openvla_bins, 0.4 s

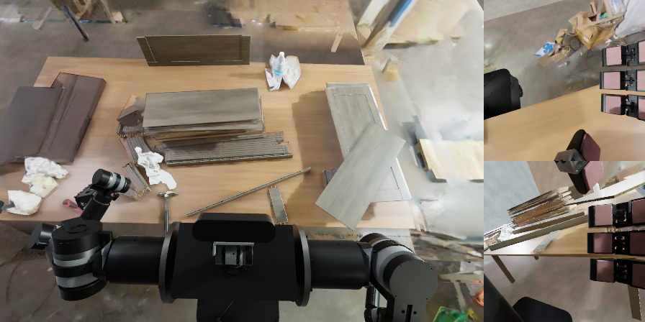R 538 404 1158, 1 -99 11, -2 11 99, 32, tips -23 92 161, -33 121 150, -38 144 128, -35 163 103. L -696 219 1279, -4 -6 100, 68 -73 -2, 55, tips -22 -98 158, -23 -154 167, -30 -176 143, -29 -194 115. Camera 1370, 0 -43 -90

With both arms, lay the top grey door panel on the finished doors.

64 104 130 127 127 125 67 128 128 128 128 128 128 128 128 128 128 128 128 38 131 135 108 77 124 117 128 128 128 128 128 128 129 127 129 129 127 129
